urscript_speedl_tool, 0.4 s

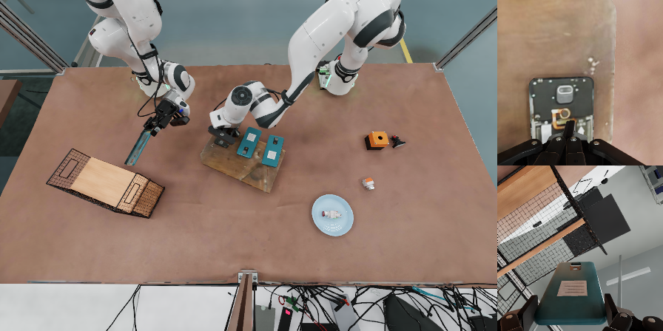R -438 718 408, -36 -10 -93, 82 -52 -26, 77. L -134 856 487, -30 94 14, -85 -33 41, 0. Camera 934, -2 94 35, 100 2 0

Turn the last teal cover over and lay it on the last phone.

speedl(in_tool([0.036, 0.048, -0.064, 0.12, 0.04, 1.61]), a=5) # right
rq_move(149) # right
speedl(in_tool([0.000, 0.000, 0.000, 0.00, 0.00, 0.00]), a=5) # left
rq_move(255) # left
